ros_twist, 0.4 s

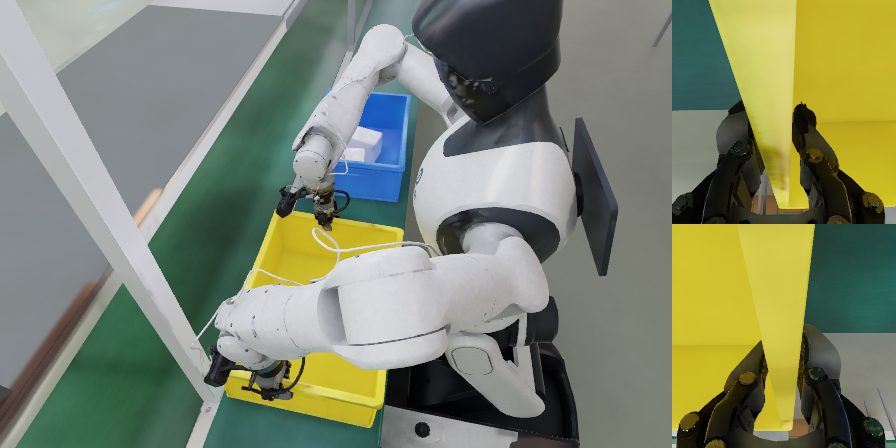R 340 -92 198, -12 0 -99, 1 -100 0, 15. L 343 358 201, -12 0 -99, 0 -100 0, 13. Camera 176 645 1042, 13 -66 -74, -98 -19 0

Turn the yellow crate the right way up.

right_twist: {linear: {x: 0.000, y: 0.106, z: -0.035}, angular: {x: 0.01, y: 0.04, z: -0.01}}
right_gripper: {position: 0.000}
left_twist: {linear: {x: 0.000, y: 0.107, z: -0.036}, angular: {x: 0.01, y: 0.04, z: -0.01}}
left_gripper: {position: 0.000}
